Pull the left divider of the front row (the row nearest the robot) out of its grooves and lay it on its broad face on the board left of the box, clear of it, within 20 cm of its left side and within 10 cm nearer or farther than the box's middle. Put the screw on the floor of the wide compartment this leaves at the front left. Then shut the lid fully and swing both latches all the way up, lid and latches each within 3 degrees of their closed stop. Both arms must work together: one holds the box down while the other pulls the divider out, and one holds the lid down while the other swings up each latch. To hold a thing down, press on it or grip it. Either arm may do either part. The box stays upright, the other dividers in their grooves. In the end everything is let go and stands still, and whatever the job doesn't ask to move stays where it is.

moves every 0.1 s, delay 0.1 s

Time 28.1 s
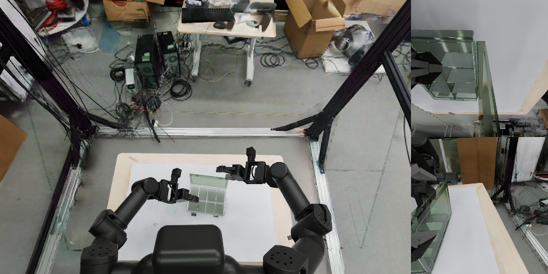C562 R520787354420557517556582488081e592721279 L492819330573568495568427494000e415737278

R490491468500496500500 L491511494499500504500
R492495474500497500500e507507482 L491511494499500504500
R495501482e502508487 L497502495499500504500
R495503487 L502493496499500504500
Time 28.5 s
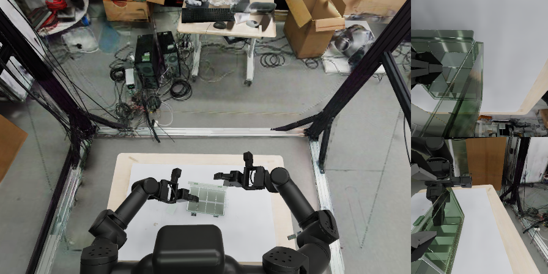C562 R517783345419558513557582491081e596722273 L492819330572569496569428495000e414737277

R495506486 L492486489
R498508487 L480481485
R499507488 L473487484
R498508488 L473487490
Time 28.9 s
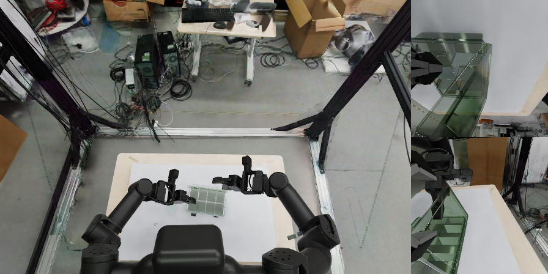C562 R515785340419557513557582491081e596723269 L487814326570571495571430495000e409737273

R498511486 L470485495
R498511486 L468486499
R498516483 L472488504
R497521481 L474488508
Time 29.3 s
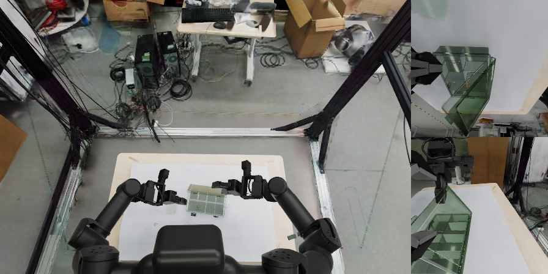C562 R515788336419557513557582491081e597724266 L477809324570571495571429495000e401735269

R497526478 L482490514
R496527478 L490493517
R495529479 L505496514
R496531480 L515499511
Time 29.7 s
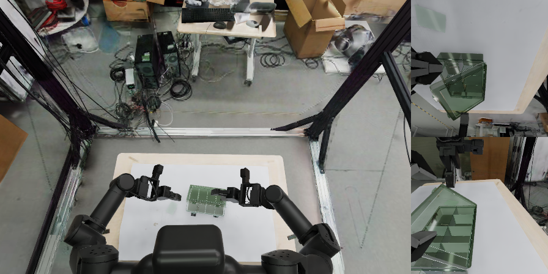C562 R514798329419557514557582492081e596727262 L470805329570571495571430495000e399732273

R497532483 L526502505
R497533485 L532505503
R497520483500501494500 L536507500
R497506481502502489500 L536509498
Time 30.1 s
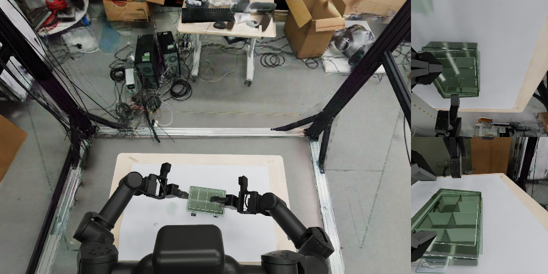C562 R513810324421559514558581491081e594730259 L481806331570571495571430495000e405735275

R496496482503502491500e507502474 L531509498
R497499479503502489500e506502472 L529513497500500497500
R498502477504503486500 L528519496500500496500
R497501482503501491500 L518514496
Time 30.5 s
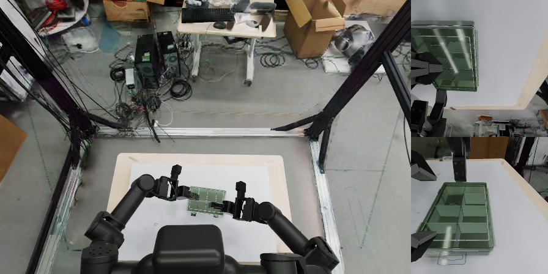C562 R513811317433572519572569492081e596730251 L494811330572569495569428495000e413737276

R497504480503502491500 L508514498
R501509479505503485500 L500519502
R498510469504503485500 L497519499
R497511469504503485500 L493515499
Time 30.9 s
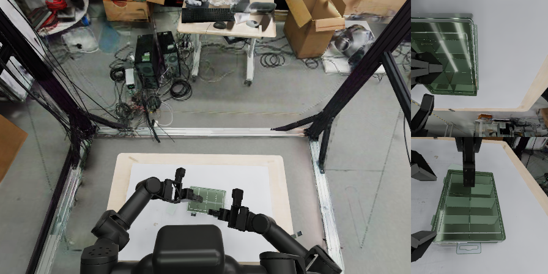C562 R514814310449582526583555492081e596731243 L497817329573568495568427495000e417738278

R496512471504503485500 L490513500
R495511473504503485500 L486517499
R497513479504503485500 L486516498500500504500
R497514484504503485500 L486516498500500505500
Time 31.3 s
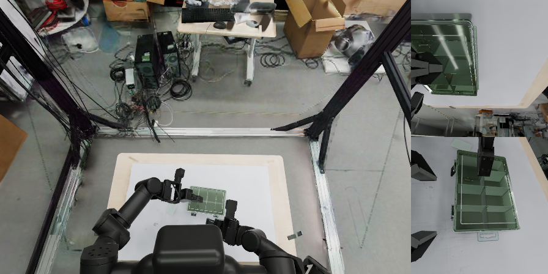C562 R515819302472590534594533490081e592734235 L497818329576564494564423495000e418738279

R498515493504503485500 L486516498500499506500
R498515497503503488500 L486516498500499506500
R498512500503502491500e479511495 L486516498500499506500
R500509502502502492500e483509496 L486516497500499506500
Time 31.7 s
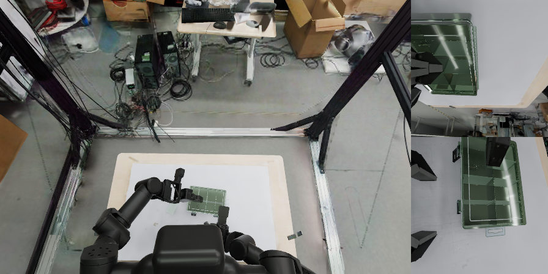C562 R515824300492591540598514488081e584739233 L497818329577564494564423495000e418737279

R500508500501502494500 L486516497500500506500
R500507501502501494500 L486516497500500506500
R499507502502501494500 L486516497500500506500
R498506502501501495500 L486516497499499506500
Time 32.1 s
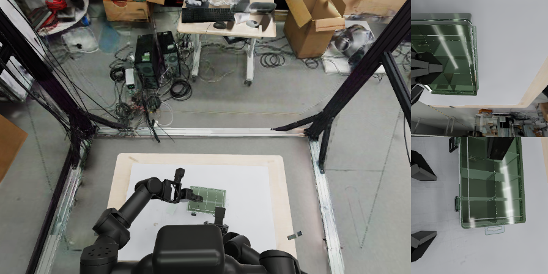C562 R516828300502591542599505486081e579741232 L497818330577564494564423495000e418737279

R499505502501501495500 L486516497499499506500
R499502501 L486516497500499506500
R498501499 L486516497500500506500
L486516497500500506500
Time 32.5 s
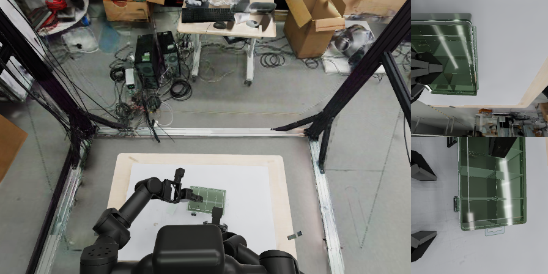C562 R516829301507590543599499485081e576743233 L497818330577564494564423495000e418737279

L486516496500500506500
L486516496500500506500
R498499500 L486516496500499506500
L486516496500499506500
L486516496500500506500
L486516496499500506500
L486516496499500506500
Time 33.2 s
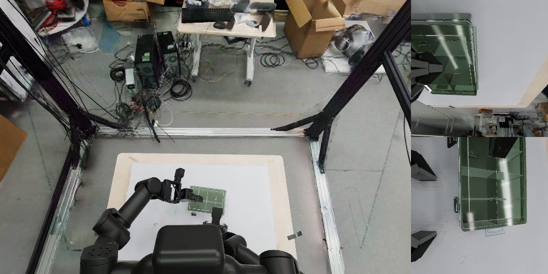C562 R516829301507590543599499485081e576743233 L497818330577564495564423495000e418737279

L486516496499500506500
L486516496500500506500
L486516496500499506500
L486516496500499506500
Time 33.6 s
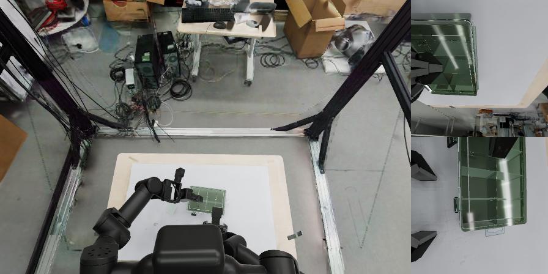C562 R516829301507590543599499485081e576743233 L497818330577564494564423495000e418737280

L486516496500500506500
L486516496499500506500
L486516496499500506500
L486516496500499506500
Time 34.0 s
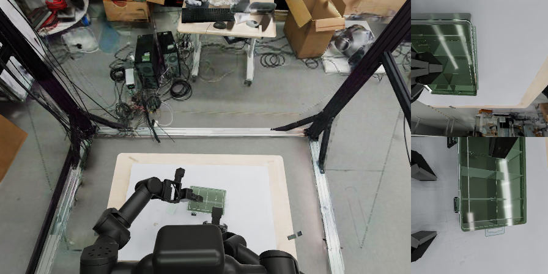C562 R516829301507590543599499485081e576743233 L497818330576564494564423495000e418737280

L486516496500499506500
L486515496500500506500
L486515496499500506500
L486516496499500506500
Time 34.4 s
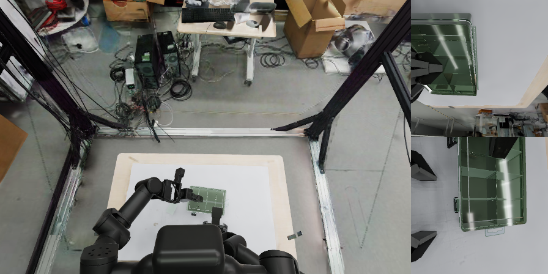C562 R516829301507590543599499485081e576743233 L497818330576564495564423495000e418737279

L486516496499500505500
L486516496500499505500
L486516496500499506500
L486516496500500506500
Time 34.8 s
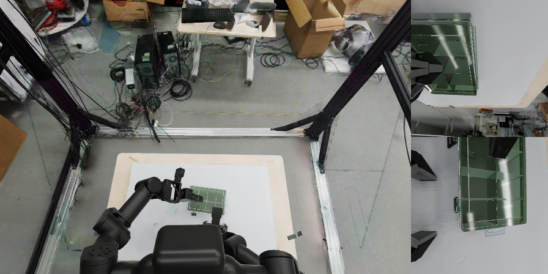C562 R516829301507590543599499485081e576743233 L497818330577564494564423495000e418737280

L486516496499500506500
L486516496499500506500
L486516496500500506500
L486516496500500506500
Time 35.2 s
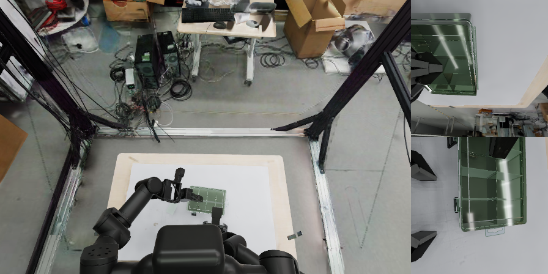C562 R516829301507590543599499485081e576743233 L497818330577564494564423495000e418737280

L486516496500500506500
R501500507500500500460 L486515496500500506500
R501501515500499500460 L486515496500500506500
R502501513500499500460 L486516496500499506500
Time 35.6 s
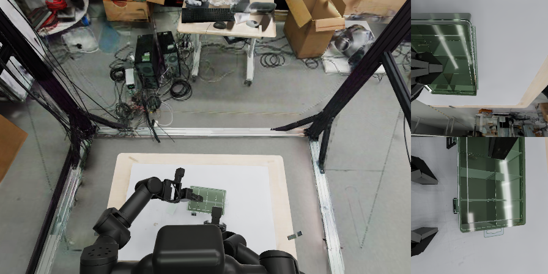C562 R515829302507590543599499485061e576743234 L497818330577564494564423495000e418737280

R503500512500499500474 L486516496500499506500
R503501510500499500486 L486516496499500506500
R504501513501499500494 L486516496499500506500
R503501508 L486516496500500506500
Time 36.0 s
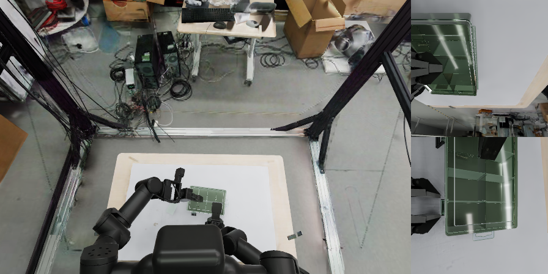C562 R516829307506590543599500487027e575743237 L497818330577564494564423495000e418737280

R503501504 L486516495500499506500
R503501503 L486516495500500506500
R503501502 L486516494499500505500
R503500502 L486516494499500505500
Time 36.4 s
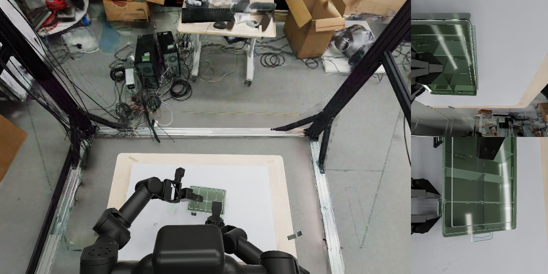C562 R516829308505590543599500488026e575743238 L497818330577564495564423495000e418737280

R503500500492501501500 L486516494499500506500
R502500498484501501500 L486516494499500506500
R501497500482500501500 L486516494499500506500
R499496500482500502500 L486516494499500506500
